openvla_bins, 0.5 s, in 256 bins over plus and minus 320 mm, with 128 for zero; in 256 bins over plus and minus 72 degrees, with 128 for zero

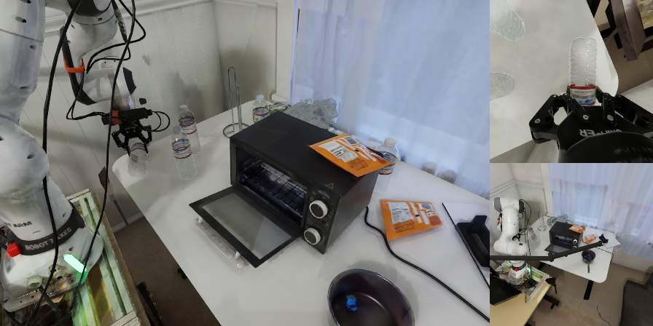R -410 -40 1056, 13 91 40, -97 20 -14, 61. Camera 632, -6 -78 -62

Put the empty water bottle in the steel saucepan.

127 99 105 128 128 128 60
